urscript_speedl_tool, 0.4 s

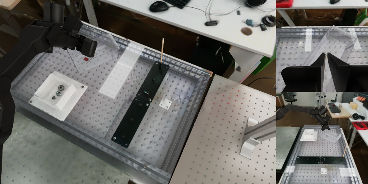R -222 582 517, 30 76 58, 89 0 -46, 4. Camera 685, 0 89 45, 100 0 0

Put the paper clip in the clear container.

speedl(in_tool([-0.039, -0.002, 0.044, -0.01, -0.04, 0.00]), a=5)
rq_move(255)
